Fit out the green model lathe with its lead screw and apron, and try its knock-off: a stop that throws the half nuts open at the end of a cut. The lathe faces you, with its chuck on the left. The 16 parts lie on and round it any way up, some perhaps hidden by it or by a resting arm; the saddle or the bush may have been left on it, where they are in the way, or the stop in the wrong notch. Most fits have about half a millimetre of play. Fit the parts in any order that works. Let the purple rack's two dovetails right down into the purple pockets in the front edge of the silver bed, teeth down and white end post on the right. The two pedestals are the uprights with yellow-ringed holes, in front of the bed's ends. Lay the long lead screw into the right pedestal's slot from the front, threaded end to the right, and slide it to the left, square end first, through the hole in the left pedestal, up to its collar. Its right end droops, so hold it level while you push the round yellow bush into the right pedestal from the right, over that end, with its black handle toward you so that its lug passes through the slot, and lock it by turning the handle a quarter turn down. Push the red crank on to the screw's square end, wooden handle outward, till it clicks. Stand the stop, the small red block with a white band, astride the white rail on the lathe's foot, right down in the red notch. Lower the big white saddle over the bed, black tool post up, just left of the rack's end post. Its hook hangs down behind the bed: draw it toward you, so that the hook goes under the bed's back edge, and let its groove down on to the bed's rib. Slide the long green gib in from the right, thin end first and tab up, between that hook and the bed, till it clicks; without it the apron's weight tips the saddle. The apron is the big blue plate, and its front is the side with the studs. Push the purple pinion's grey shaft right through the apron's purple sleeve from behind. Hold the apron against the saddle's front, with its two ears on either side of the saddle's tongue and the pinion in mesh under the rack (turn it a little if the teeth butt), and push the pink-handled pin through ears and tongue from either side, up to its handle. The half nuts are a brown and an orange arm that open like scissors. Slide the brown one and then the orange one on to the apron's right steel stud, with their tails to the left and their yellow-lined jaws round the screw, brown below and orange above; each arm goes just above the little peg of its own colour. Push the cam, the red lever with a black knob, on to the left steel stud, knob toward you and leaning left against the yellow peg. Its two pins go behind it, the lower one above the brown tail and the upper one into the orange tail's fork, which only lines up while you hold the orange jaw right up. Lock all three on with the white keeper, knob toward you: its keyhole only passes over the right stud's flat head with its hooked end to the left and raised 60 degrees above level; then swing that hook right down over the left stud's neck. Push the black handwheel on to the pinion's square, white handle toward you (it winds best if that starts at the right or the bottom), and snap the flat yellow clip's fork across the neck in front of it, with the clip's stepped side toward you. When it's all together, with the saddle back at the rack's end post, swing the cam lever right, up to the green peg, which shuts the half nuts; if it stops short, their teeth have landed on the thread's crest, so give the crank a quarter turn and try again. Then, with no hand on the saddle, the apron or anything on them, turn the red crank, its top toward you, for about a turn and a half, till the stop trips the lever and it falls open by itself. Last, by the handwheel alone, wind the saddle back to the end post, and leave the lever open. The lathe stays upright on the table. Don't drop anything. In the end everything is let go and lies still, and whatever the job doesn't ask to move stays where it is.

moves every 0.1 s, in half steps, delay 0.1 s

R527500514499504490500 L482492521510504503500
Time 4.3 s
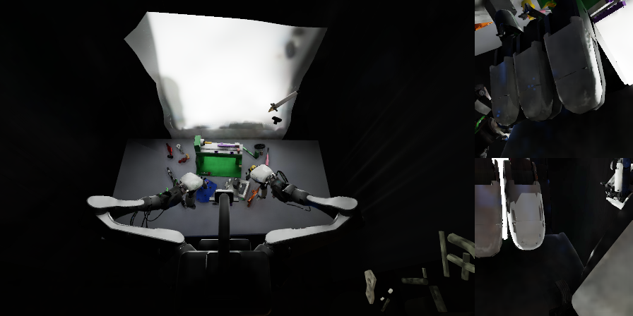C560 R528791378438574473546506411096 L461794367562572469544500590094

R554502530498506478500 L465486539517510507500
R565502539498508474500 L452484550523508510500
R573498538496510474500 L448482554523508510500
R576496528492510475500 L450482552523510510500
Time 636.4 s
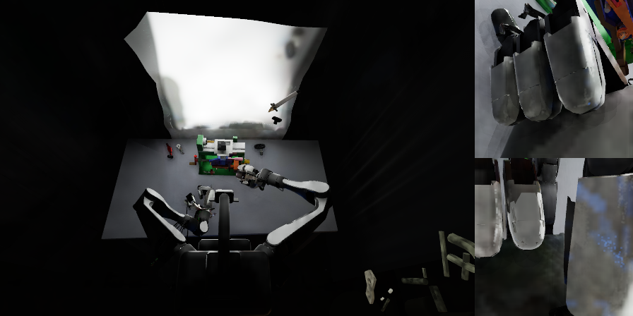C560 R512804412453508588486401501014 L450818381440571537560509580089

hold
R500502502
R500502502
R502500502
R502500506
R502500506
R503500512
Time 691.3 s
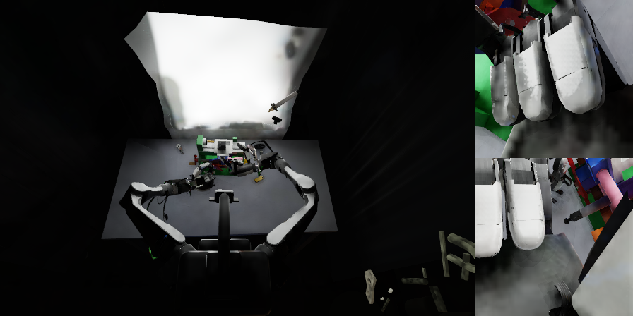C560 R499774419439506579573466559088 L472799413521479596565576503016

L504496506499496514490
L499498508500496506490
L497502510500496498490
L493504510499498492490
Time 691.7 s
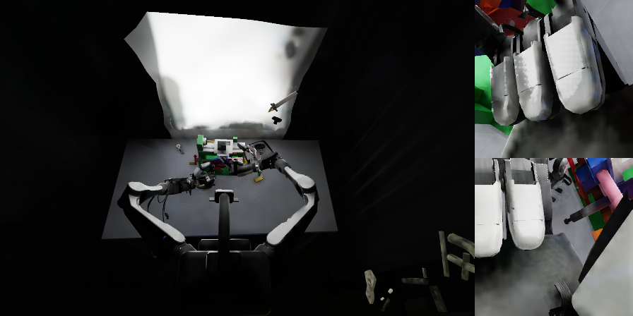C560 R499774419439506579573466559088 L473798413521480596561579503016

L491506511499498486490
L491506511499498484490
L491506513497496484490
L493504513499496490490
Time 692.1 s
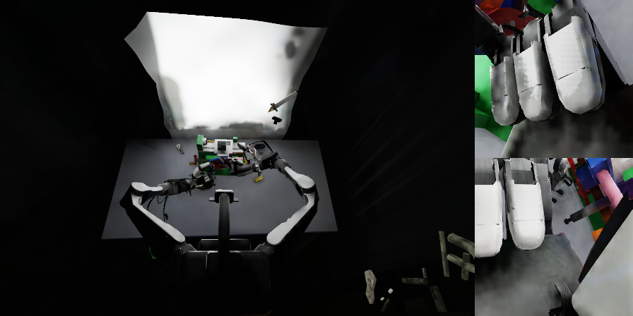C560 R499774419439506579573466559088 L471799413521478595568573502016

L495502512
L497502512
L497502512
L497502512
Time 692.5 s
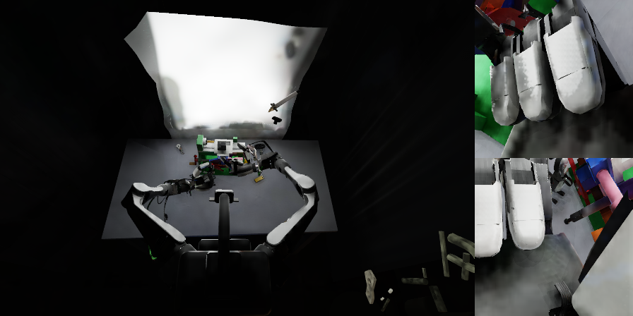C560 R499774419439506579573466559088 L471799413521478595570572502016

L497502512
L497502512
L497502512
L497502512
L497502512
L497502512
L497502512
L497502512
L504496504499494516490
L510490497499494532490
L508492499500494524490
L508492501500494524490
L512490503499496532490
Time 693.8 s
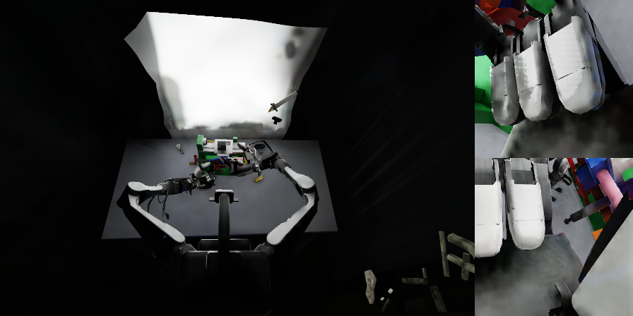C560 R499774419439506579573466559088 L473798413521481596557582503016

L510490503501496532490
L510488505504498524490
L506492506503498516490
L504492506505500512490
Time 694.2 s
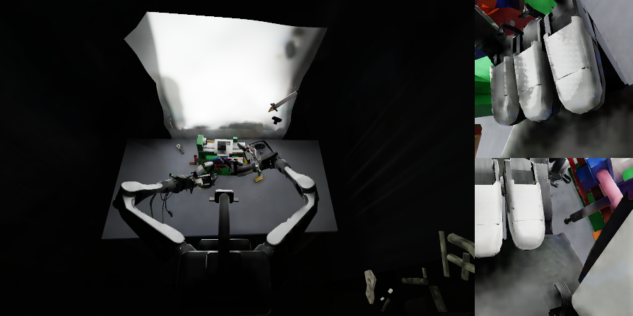C560 R499774419439506579573466559088 L476797413524486596541591503016

L499496508504498502490
L497500510502500496490
L497500512500496500490
L499496512502496506490
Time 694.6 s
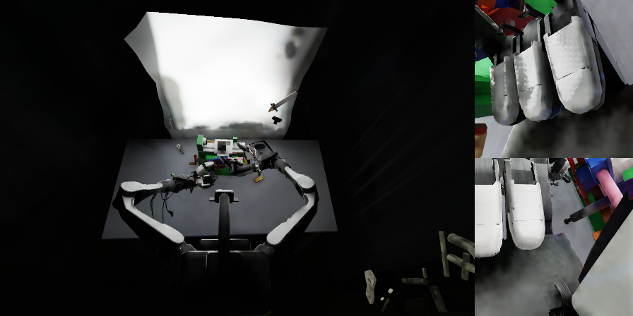C560 R499774419439506579573466559088 L476797413525486596540592503016

L501496510502498504490
L499496510
L497498510
L497498510
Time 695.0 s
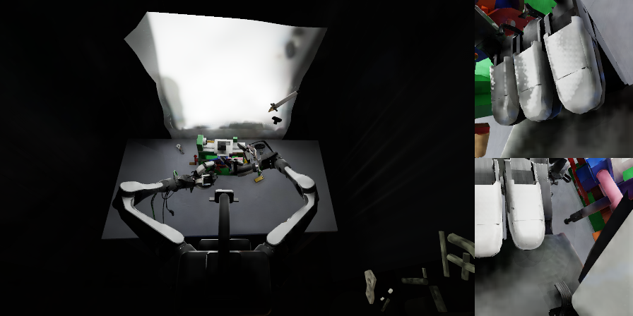C560 R499774419439506579573466559088 L476797413525486596538593503016

L497498510
L497498510
L497498510
L497498510
L497498510
L497498510
L497498510
L497498510
L497498510
L494500504
L490502497502496498490
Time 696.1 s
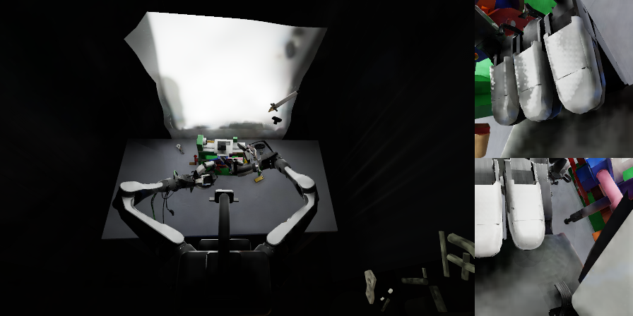C560 R499774419439506579573466559088 L476796413525486596538593503016

L492502497
L492506497502496496490
L492506497507498492490
L490508497505496488490
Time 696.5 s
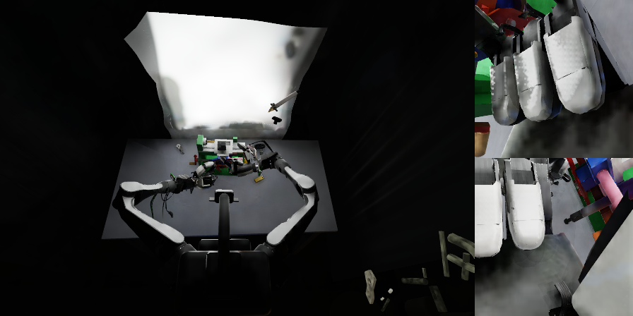C560 R499774419439506579573466559088 L476796412524481595540591508016

L492508497505496486490
L494506496507498487490
L494506494507500487490
L496504494505500492490
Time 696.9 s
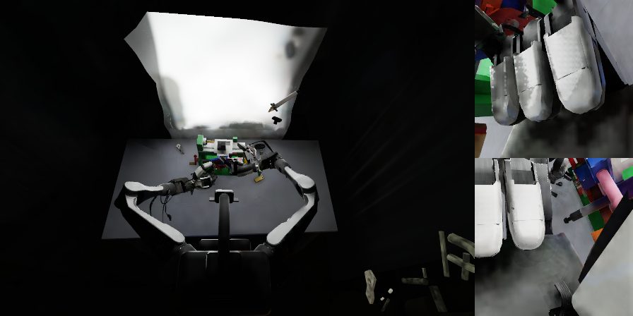C560 R499774419439506579573466559088 L474797413520474595548587514016

L500504496
L500502498
hold
hold
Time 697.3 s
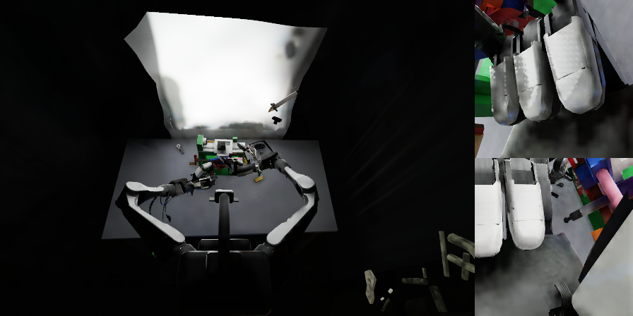C560 R499774419439506579573466559088 L474797412519473594549586515016

L496502498499502492490
L494506498497502484490
L492506497500502480490
L494508498500502480490
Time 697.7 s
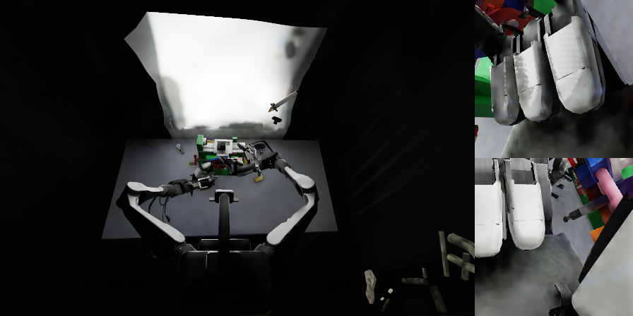C560 R499774419439506579573466559088 L473798413517473595556582514016

L494508498500502480490
L494508498500502480490
L498506498499502488490
L502504498
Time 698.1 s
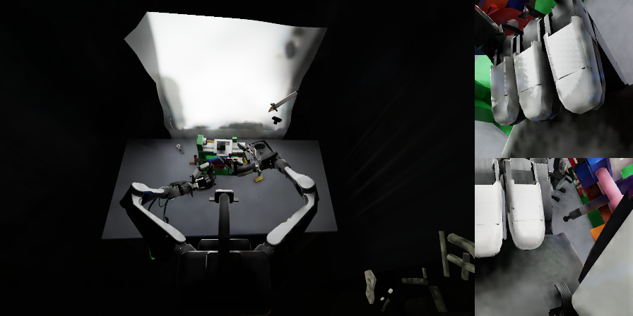C560 R499774419439506579573466559088 L471799413514471595566574513016

hold
hold
L502502496
L502502496
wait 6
L500500502
L500498504
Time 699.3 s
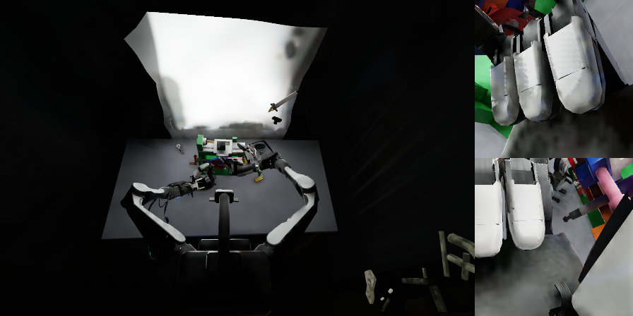C560 R499774419439506579573466559089 L471799413514472595566574513016

hold
hold
hold
hold
hold
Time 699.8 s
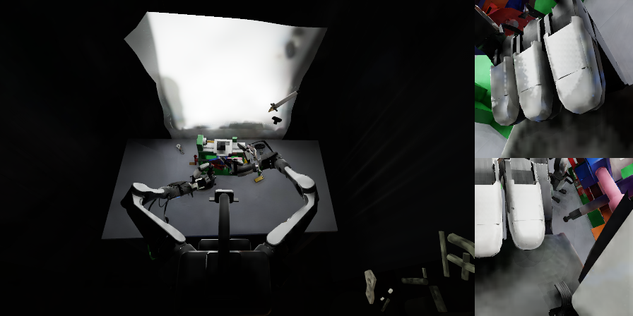C560 R499774419439506579573466559089 L471799413514472595566574512016

L500498502500500502518
L500500502500500502518
L498500502500500500514
L500496500502500498508
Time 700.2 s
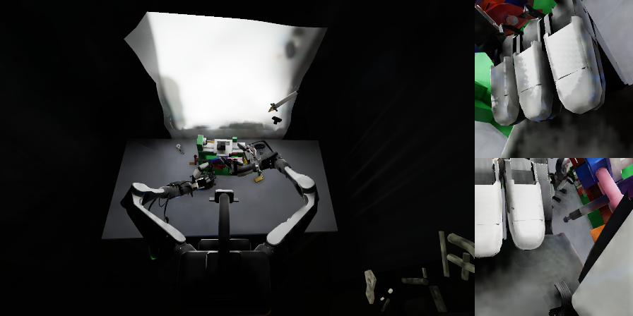C560 R499774419439506579573466559089 L471800413514473595565575512022

L502496500502500498506
L502496500500500498505
L500498500500500498505
L500498500500500500505
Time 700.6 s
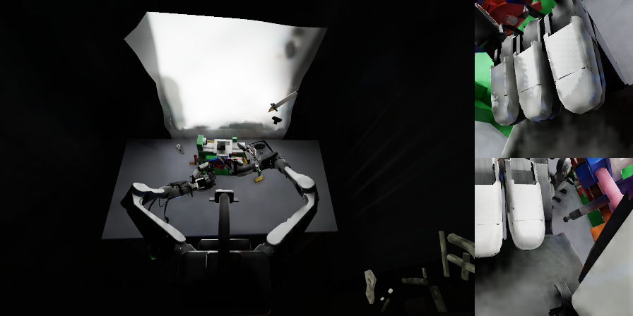C560 R499774419439506579573466559089 L471799413514472595565575512024

hold
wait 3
L501496484
L501494468500500498500
L496486446496500496500
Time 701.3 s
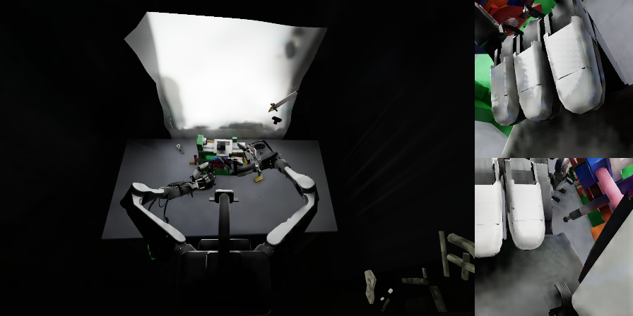C560 R499774419439506579573466559089 L471798411514471595565575513025

L491480433494500494500
L468470451485496485500
L448464474476490476500
L439462489476488476500
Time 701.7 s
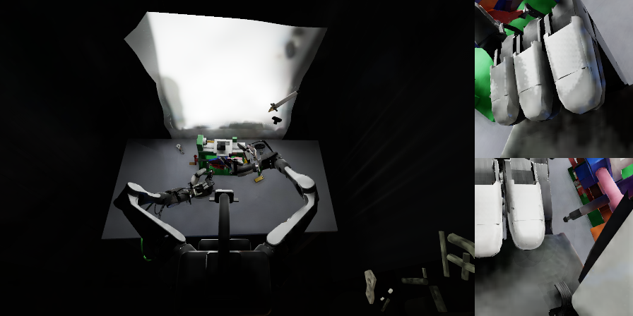C560 R499774419439506579573466559089 L466794402508480598572569508025

L438464495476488478500
L442482518475484482500
L445498538475482484500
L466502529487488493500
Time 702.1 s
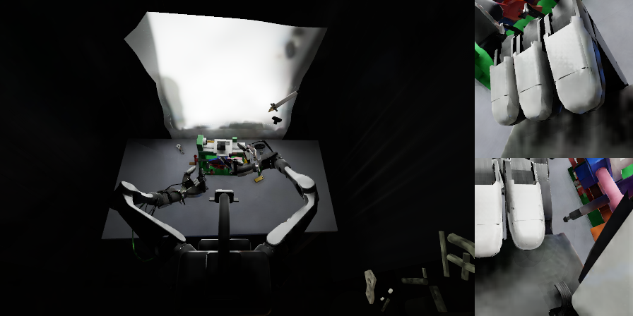C560 R499774419439506579573466559089 L454792405495501600581558504025

L469508532488488495500
L461520543479484488500
L471514534487488493500
L467510536487488493500
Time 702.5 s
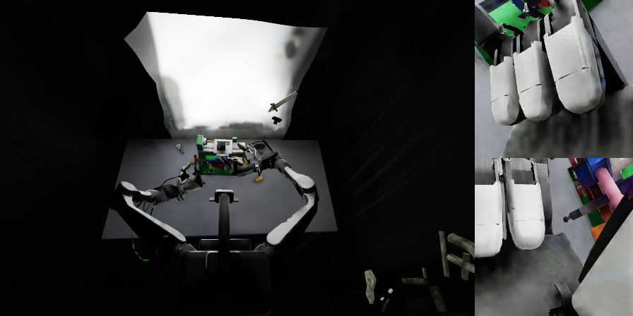C560 R499774419439506579573466559089 L447795411486512598584554506025

L459518541477482486500
L450518548477478486500
L448518550479476488500
L450520548479478486500
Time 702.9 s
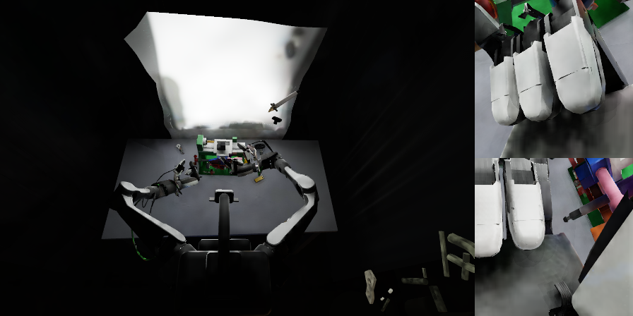C560 R499774419439506579573466559089 L439799419474532591588546509025

L452522544477478486500
L453520542479476486500
L453518542481476484500
L455518539479476484500
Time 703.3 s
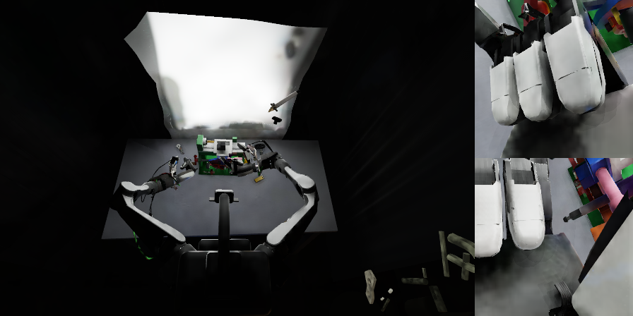C560 R499774419439506579573466559089 L429804427465551578591537517025

L455516535479476484500
L455512533481476484500
L455514531483474483500
L457514531483474483500
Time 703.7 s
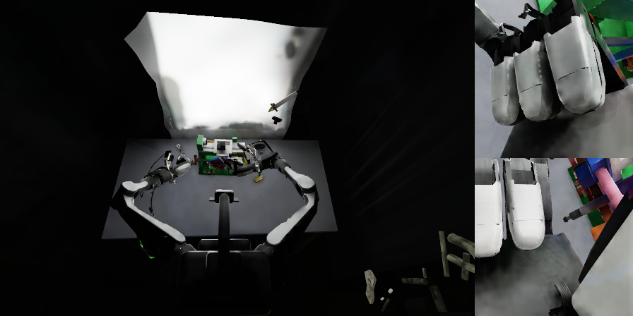C560 R499774419439506579573466559089 L420808433460568562592528528025

L462514529483474483500
L465512531485474483500
L469514532485474481500
L474514530485474481500
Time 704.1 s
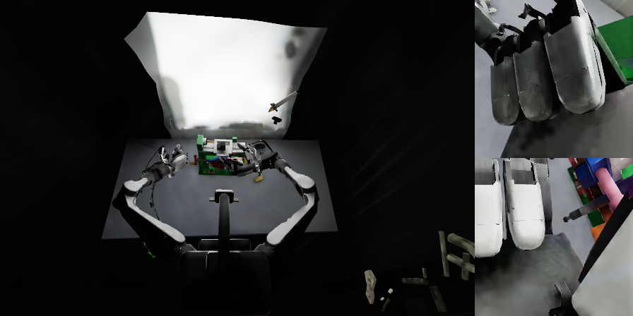C560 R499774419439506579573466559089 L413812437461581544589519542025

L476512528487472481500
L480510529488472479500
L482510527488472479500
L484506525490474479500
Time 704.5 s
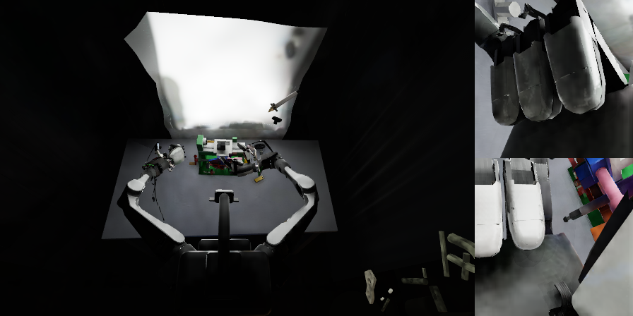C560 R499774419439506579573466559089 L409814442468591527581511557025

L486506523490474479500
L490504523490474477500
L492502523492472477500
L494500522494474475500
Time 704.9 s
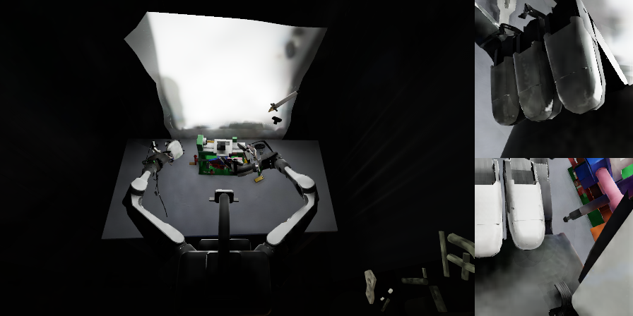C560 R499774419439506579573466559089 L407816446481597514570504571025

L496500520492474475500
L498498520492474475500
L498494522494474475500
L504494520496474474500
